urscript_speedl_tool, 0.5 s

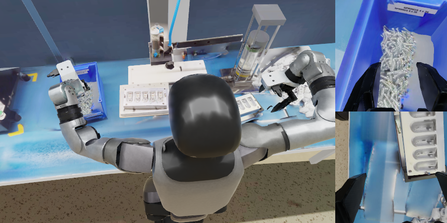R 335 586 420, -30 95 -8, -22 1 97, 81. L -331 621 501, -28 72 63, 90 -2 43, 40. Camera 740, 0 84 54, 100 0 0

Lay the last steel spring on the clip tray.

speedl(in_tool([0.000, 0.000, 0.000, 0.00, 0.00, 0.00]), a=5) # right
rq_move(0) # right
speedl(in_tool([-0.043, -0.002, 0.048, 0.15, -0.21, -0.15]), a=5) # left
rq_move(130) # left
